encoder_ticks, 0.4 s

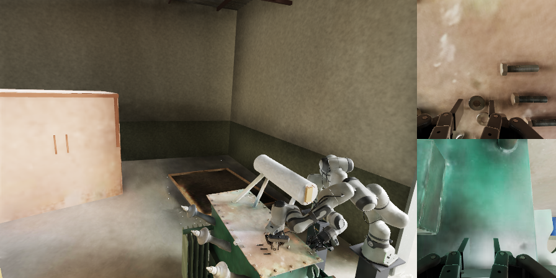R joints 58 30 3 -148 -123 110 -4, 385 61 -60, 93 9 -35, -10 100 0, 35. L joints 9 43 -30 -88 17 124 -90, 669 51 16, -4 -9 -100, 91 -42 0, 38. Camera 1491 1113 1097, -31 -92 -26, -95 32 0
2712,2388,2078,366,647,3299,2001,35,2150,2536,1711,1045,2241,3459,1027,38

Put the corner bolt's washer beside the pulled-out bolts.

2712,2388,2078,366,647,3299,2001,36,2167,2492,1702,1014,2224,3447,1035,37
